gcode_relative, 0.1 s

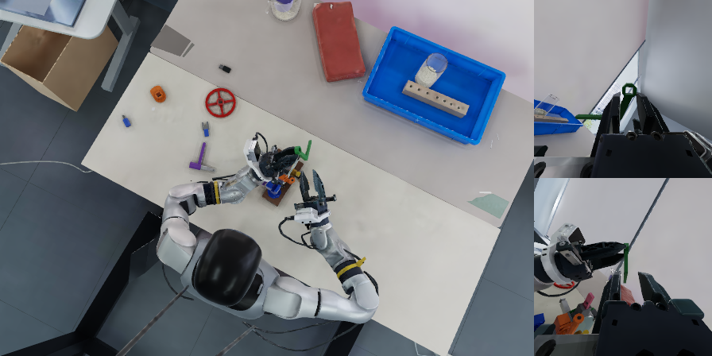R 295 -74 245, 74 59 33, 40 -78 49, 24. L 326 -20 275, 52 -54 67, -83 -15 53, 20. Camera 49 -72 1468, 16 7 -98, 40 -91 0

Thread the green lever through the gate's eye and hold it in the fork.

T1 G91 G1 X0.0 Y-0.4 Z-0.3 A0.0 B0.0 C0.0 S24.4
T2 G91 G1 X0.0 Y0.0 Z0.0 A0.0 B0.0 C0.0 S0.0
